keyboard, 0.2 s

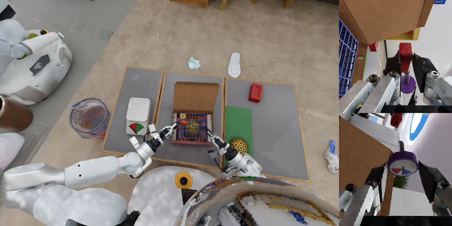R 155 733 210, -70 -20 69, -13 -91 -40, 38. L 41 743 241, 74 5 67, 4 -100 3, 16. Camera 1183, -1 93 36, 100 1 0

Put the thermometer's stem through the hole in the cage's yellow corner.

R> a1 x13 L> a23 f5 w4 i1 j3 x16
